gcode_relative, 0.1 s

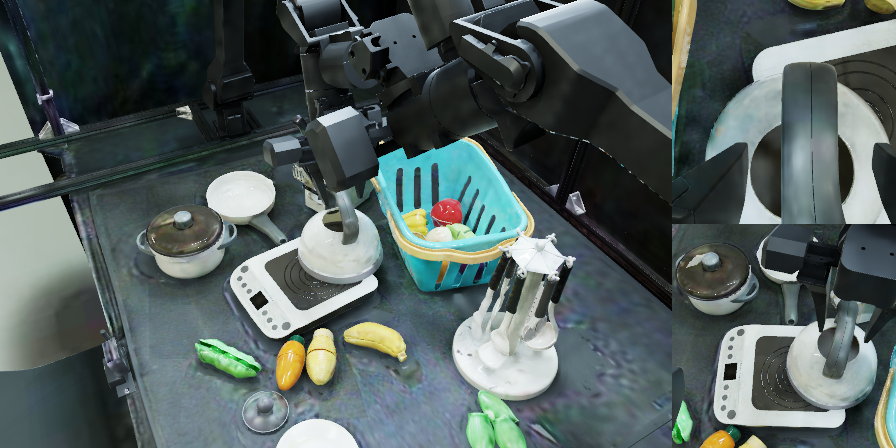R -36 -111 340, -8 74 -67, 99 11 0, 86. L 10 30 155, -7 -42 -90, -99 15 1, 45. Camera -300 -525 672, 35 65 -67, 88 -48 0

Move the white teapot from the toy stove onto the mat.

T2 G91 G1 X0.3 Y0.7 Z0.5 A0.0 B0.0 C0.0 S0.5
